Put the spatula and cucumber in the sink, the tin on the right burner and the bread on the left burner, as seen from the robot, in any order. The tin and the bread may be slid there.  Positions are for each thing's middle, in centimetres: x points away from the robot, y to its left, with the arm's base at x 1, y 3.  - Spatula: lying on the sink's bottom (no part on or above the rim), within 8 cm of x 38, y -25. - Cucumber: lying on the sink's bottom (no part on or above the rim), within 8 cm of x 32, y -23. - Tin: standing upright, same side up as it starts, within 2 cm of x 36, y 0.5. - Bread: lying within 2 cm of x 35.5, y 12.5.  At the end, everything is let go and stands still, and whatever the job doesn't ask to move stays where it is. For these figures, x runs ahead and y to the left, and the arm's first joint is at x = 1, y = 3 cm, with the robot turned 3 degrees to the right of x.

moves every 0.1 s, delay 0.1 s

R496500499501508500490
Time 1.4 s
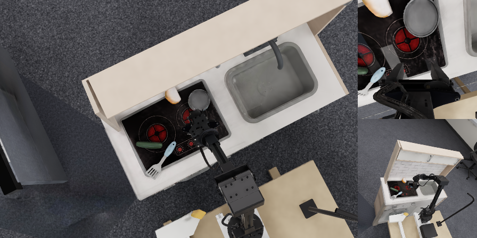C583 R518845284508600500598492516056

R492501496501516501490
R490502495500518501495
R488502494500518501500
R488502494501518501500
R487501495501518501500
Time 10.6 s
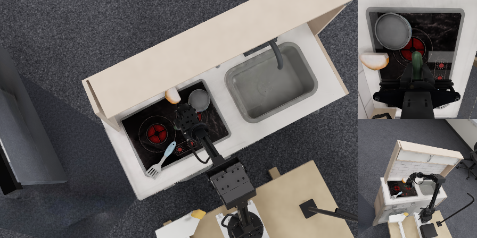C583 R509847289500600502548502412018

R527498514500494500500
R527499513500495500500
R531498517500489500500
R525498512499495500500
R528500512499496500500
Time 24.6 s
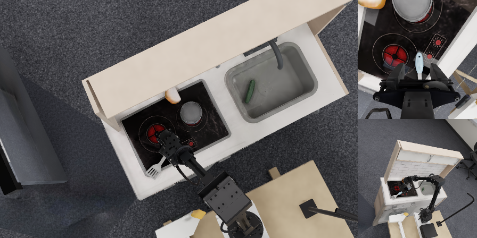C583 R495847272498600502581503442052

R499518492
R500512494
R500511495
R500511497
R501511497
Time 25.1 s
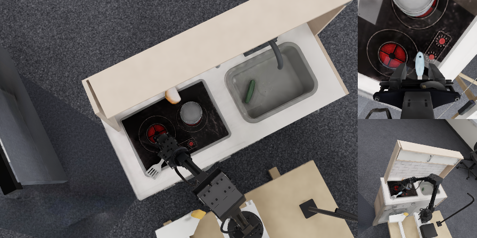C583 R494853270498600503582503443046

R501510498
R501510498
R501509498
R501508499
R500506499
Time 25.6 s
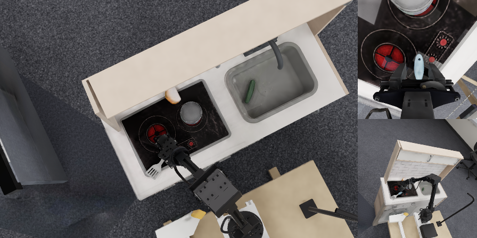C583 R495856270498600502582503443046

R500504499
R500502499
R500503499
R500502499
R500502499
R500502500
hold
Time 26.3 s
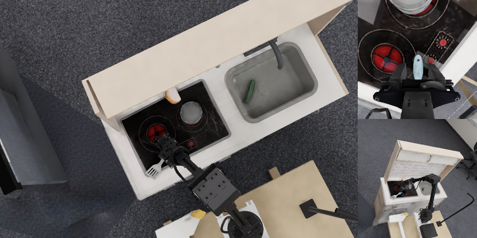C583 R495857270499600502582502443046

hold
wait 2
R500500500500501500494
R500500500500500500494
R500501500500500499488
R500500500500500500488
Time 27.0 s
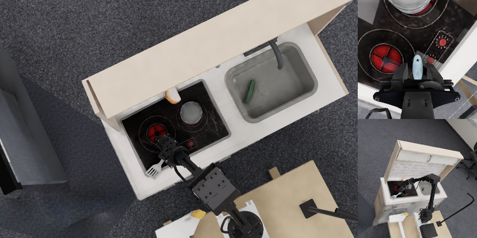C583 R495858269499600501582501443039

R500500500500500500488
R500499500500500500488
R500499500500499500488
R500500500500500500488
R500500500500500500490
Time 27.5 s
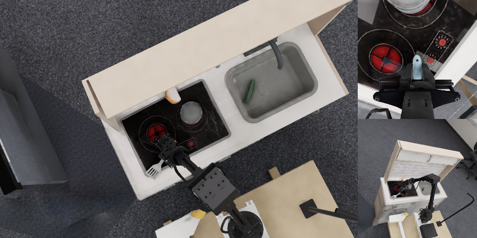C583 R495858269499600501582501443019

R500499500500500500490
R500500499500500500494
R500500500500500500494
R500500500500500500494
R499499500501500500504
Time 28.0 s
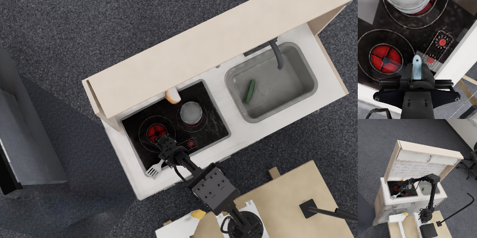C583 R495858269499600501582501442018

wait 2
R502485502500506500500
R504470502500513500500
R511469508501517500500
R519475511501519500500
R528486514500521500500
R533493516500522500500
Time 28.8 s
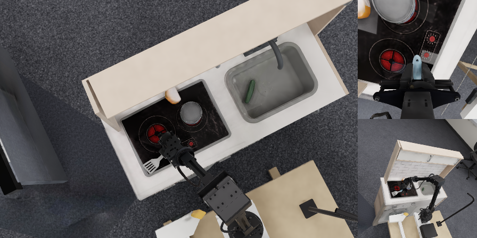C583 R498848271498600502566503425018

R534497516499523499500
R534498516500523499500
R533498516500523499500
R533498516499523500500
R533499516499522500500
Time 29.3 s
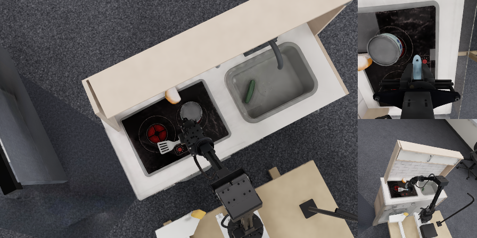C583 R512847279499600502535503406018

R534499515499523499500
R533500514499523499500
R532500516500522500500
R532499517500522500500
R533500515499523499500
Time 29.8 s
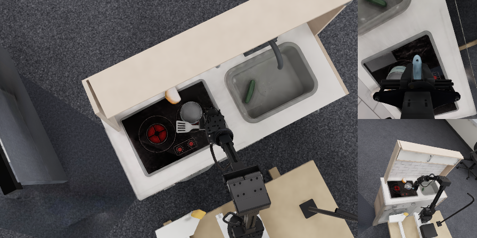C583 R526846286499600504499504400018

R533501514498523499500
R532501514499522500500
R532501514499522500500
R533501514498522500500
R533501514498522500500
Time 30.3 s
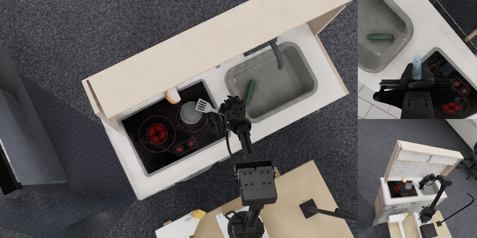C583 R539846294500600504463504407018

R533501514499523499500
R533501513499522499500
R532501513499521500500
R533501513499522500500
R533502512499522500500
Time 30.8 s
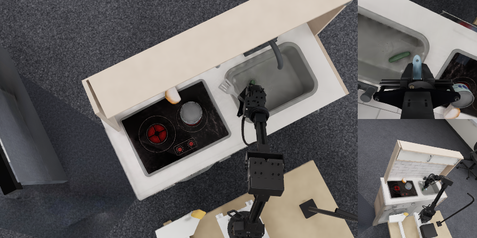C583 R552845302501600504432503427018

R533502512499522500500
R533502511498522500500
R531508511498522500500
R529514510499522500500
R522522505499522500500
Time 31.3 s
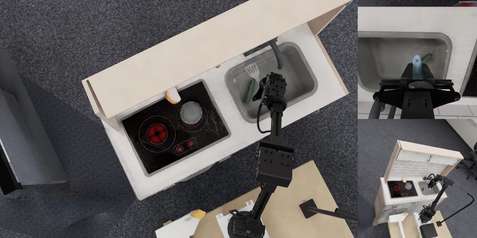C583 R566847310501600504409503458018

R516529501498521501500
R510534499498512501500
R507534499499504500500
R506529497
R505523498
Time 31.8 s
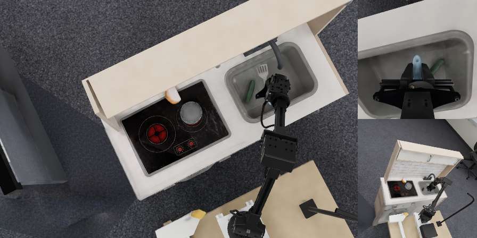C583 R570861310501600501403501477018

R505519499
R504516499
R504513499
R504511499
R504506499
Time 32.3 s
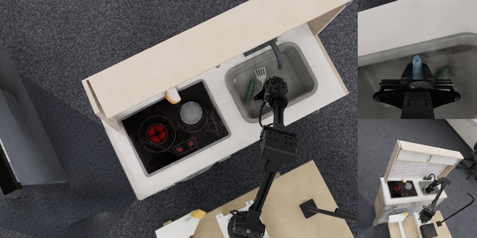C583 R570868310501600500403501477018

R504506500
R504507500
R504509500
R504509499
R504505499
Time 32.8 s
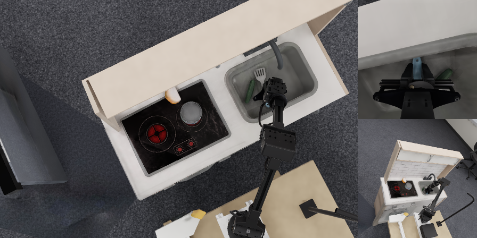C583 R570871310501600500403501477018

R504502499
R503501499
R504502499
R504502499
R503501500
R503501499
hold
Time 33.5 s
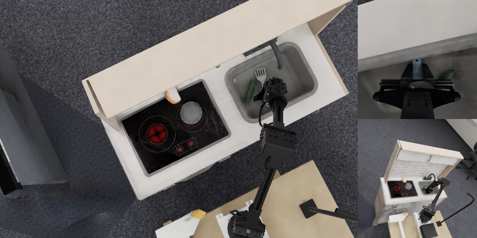C583 R571872310501600501403501477018

hold
hold
hold
R500500500500500500518
R499500500500500500518
R500500500500500500511
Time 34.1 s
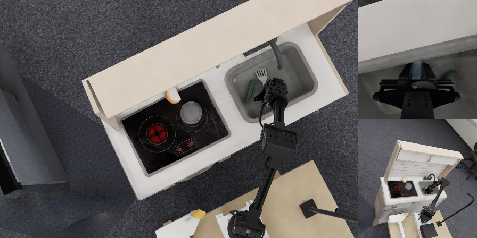C583 R571873310501600500402501478030

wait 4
R500490500
R500481500
R499472499
R500464500
R500460500
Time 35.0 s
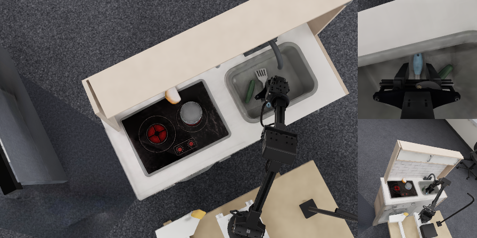C583 R571866311501600502402502478035

R499458499500499499500
R489460498500497499500
R478463498500495500500
R468477497499494500500
R459489498500492499500
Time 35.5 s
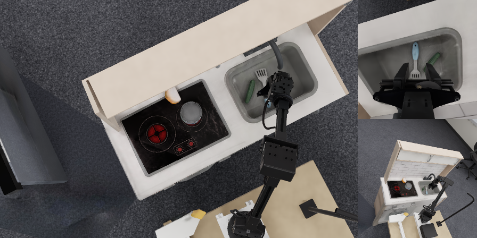C583 R568848311501600503403502478035

R455495496499491499500
R469497496499494499500
R471497497499494500500
R465498496499494500500
R459498496500493499500
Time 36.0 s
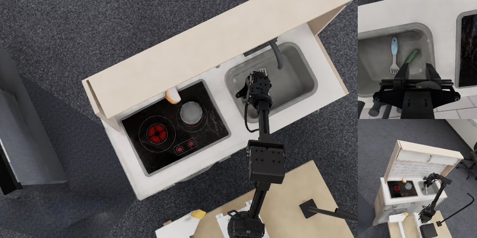C583 R552847309500600501404500471035

R469498497500494499500
R470498497500494499500
R465499496500494499500
R460498496500492500500
R469498497500493500500
